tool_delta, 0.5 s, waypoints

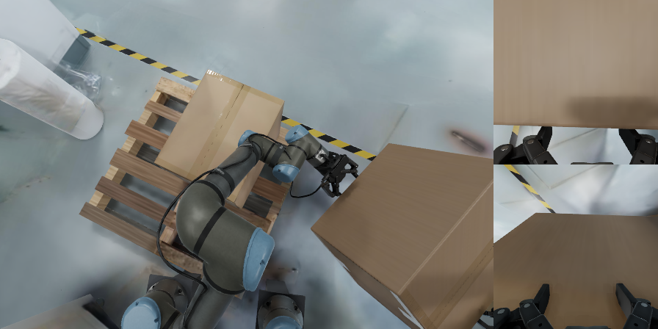R 649 920 -185, -52 48 71, -75 13 -65, 88. L 334 1000 130, 71 42 -57, -64 5 -76, 88. Camera 1326, -5 97 22, 100 6 0

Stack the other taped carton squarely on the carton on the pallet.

R478499515499499499500 L504504478501501500500
